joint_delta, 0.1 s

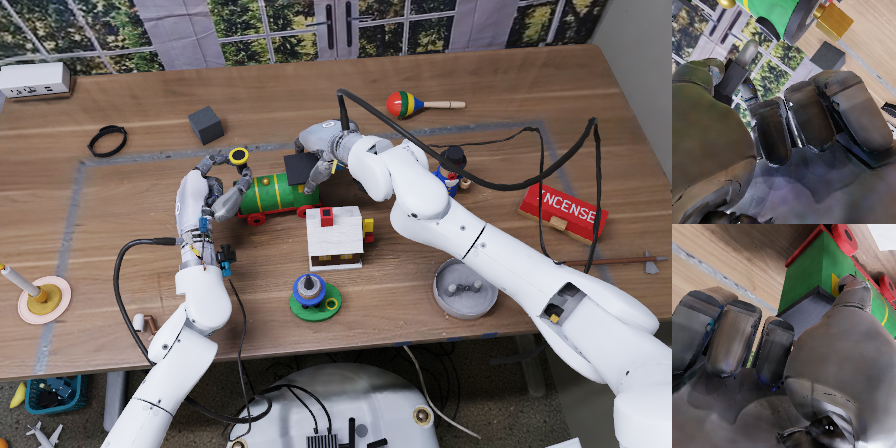R joints -26 -30 -47 -101 -47 -25 38, 607 -34 95, 1 17 -98, -100 2 0, 56, tips -52 -137 228, -49 -208 229, -17 -148 123, 4 -150 118, 19 -160 112. L joints 57 23 27 -96 9 4 33, 616 83 144, 61 -72 -34, 76 65 -3, 16, tips -65 147 221, -65 173 222, -34 144 125, -13 145 122, 3 153 113. Camera 44 12 879, 50 -9 -86, -17 -98 0

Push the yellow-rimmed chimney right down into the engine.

R500500500500500500500458t500500500 L503503498508499489502484i500500500l500500500
